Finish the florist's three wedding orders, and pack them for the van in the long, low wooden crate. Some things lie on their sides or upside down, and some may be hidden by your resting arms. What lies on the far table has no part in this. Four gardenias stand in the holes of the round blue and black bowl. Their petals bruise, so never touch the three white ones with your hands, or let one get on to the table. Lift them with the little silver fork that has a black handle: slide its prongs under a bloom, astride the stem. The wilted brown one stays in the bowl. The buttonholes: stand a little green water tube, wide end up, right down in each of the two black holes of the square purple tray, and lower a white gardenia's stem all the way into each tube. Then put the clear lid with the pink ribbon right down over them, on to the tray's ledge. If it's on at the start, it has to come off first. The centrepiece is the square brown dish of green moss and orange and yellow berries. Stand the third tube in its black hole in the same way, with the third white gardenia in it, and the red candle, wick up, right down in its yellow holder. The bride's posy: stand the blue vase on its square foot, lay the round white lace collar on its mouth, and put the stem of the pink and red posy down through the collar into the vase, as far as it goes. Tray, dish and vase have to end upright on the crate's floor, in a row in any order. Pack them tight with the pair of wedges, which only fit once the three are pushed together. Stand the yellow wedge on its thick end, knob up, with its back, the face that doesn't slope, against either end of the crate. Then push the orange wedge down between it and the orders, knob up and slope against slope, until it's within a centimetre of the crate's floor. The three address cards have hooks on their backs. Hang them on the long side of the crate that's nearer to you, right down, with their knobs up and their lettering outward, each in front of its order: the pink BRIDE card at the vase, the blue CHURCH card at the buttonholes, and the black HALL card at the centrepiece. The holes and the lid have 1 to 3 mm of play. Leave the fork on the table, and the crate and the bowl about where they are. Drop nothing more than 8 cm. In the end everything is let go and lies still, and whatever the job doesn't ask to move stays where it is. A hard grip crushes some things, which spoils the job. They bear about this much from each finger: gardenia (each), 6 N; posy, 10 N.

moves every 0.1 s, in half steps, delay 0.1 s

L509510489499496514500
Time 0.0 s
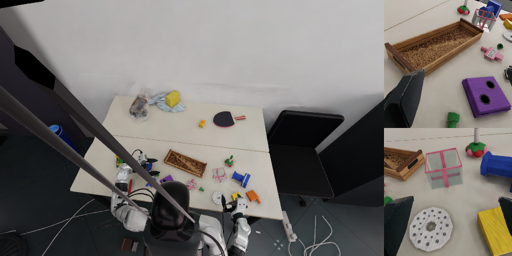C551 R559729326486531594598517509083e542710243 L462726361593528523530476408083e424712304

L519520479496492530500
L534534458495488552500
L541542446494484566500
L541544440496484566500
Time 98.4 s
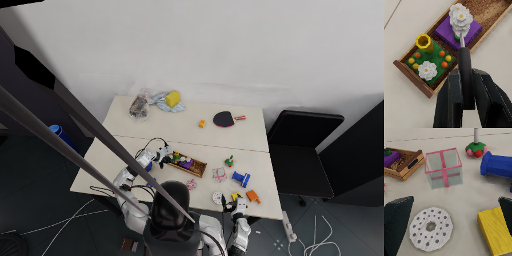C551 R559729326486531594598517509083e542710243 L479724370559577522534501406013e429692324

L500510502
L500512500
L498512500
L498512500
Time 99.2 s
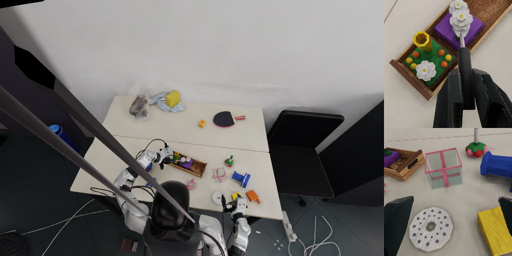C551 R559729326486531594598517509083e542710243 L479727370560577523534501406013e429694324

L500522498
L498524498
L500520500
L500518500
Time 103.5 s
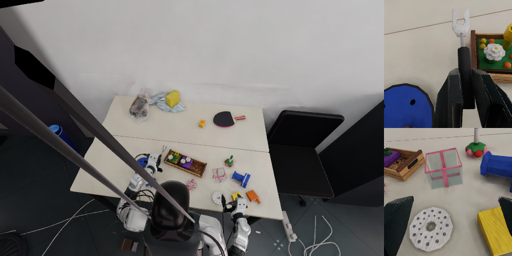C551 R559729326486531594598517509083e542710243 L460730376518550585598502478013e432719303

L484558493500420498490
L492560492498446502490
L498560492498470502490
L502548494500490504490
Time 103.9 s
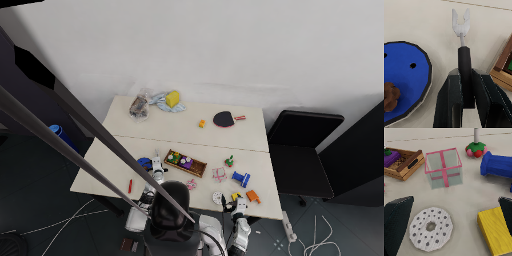C551 R559729326486531594598517509083e542710243 L457741375481551584597500523013e447727299

L510534497
L516522499
L516516497
L516510497
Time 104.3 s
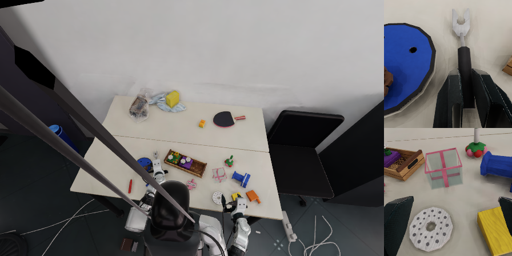C551 R559729326486531594598517509083e542710243 L456747375476550583596501527013e448728298

L516504497
L516500497
L516500495
L516500495
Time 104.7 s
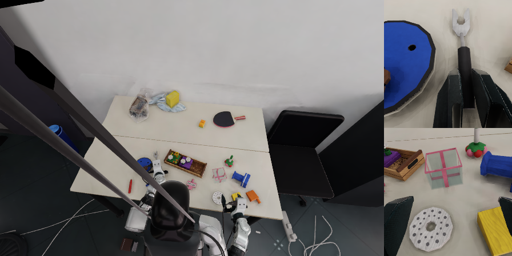C551 R559729326486531594598517509083e542710243 L456748375476550583596501527013e448728297

L516502497
L514502497
L510502497
L506500498
L504500498
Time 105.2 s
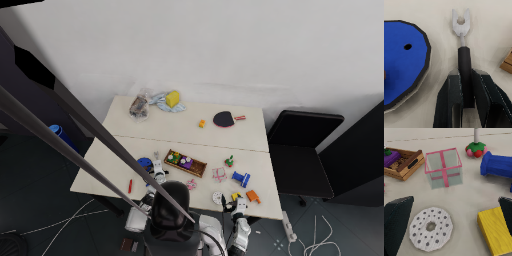C551 R559729326486531594598517509083e542710243 L457748375477550584597501526013e448728297

hold
hold
hold
R492502529500496496500 L500500500500500500514
R485506559502494492500 L500500500500500500509
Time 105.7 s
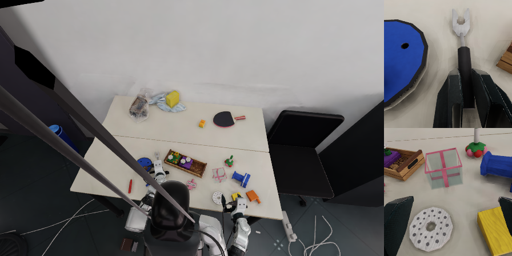C551 R559729327486531594598517509083e543710245 L458748375478550584597501525013e448728297

R473512592499490486500 L502492496500498500506
R470518606497488484500 L501480490
R468522606495490482500 L503466482
R470524602493492482500 L505458478
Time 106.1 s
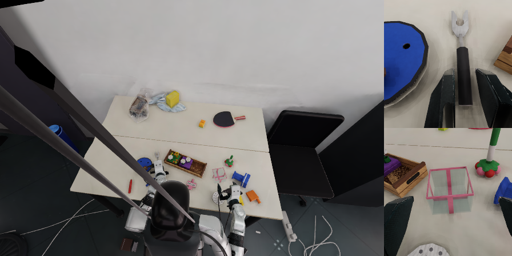C551 R554729344482529594598509516083e550716256 L458746373477550584597502525022e449728297

R474522580491494486500 L503468486
R479520559491496488500 L502484494
R490516529494498492500
R497508512
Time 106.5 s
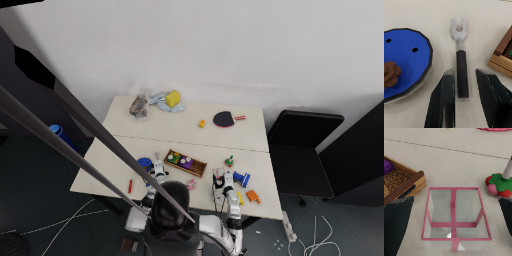C551 R550732357480534592598503520083e553720270 L459742371477550584597502525022e449728296

R500502504
R500496504
R500496506
R500496506
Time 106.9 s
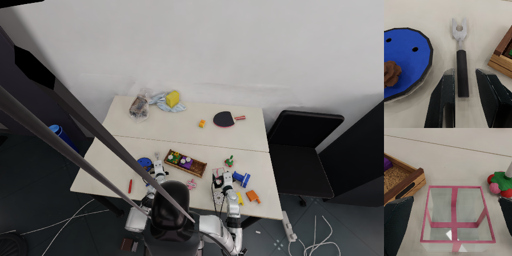C551 R549733358480535591598502520083e554720271 L459742371477550583597502525022e449728296

R500496504
hold
hold
R500506502
R502512504502502500500
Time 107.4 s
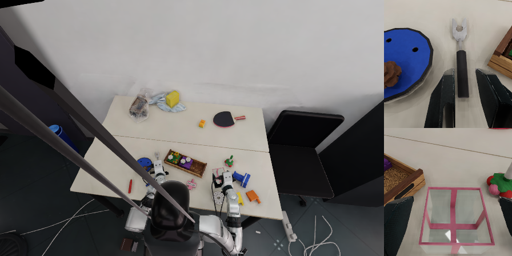C551 R550733358481535592598501520083e554720271 L459741371477550584597501526022e449728296

R500522506
R498528504
R498530504
R496532504
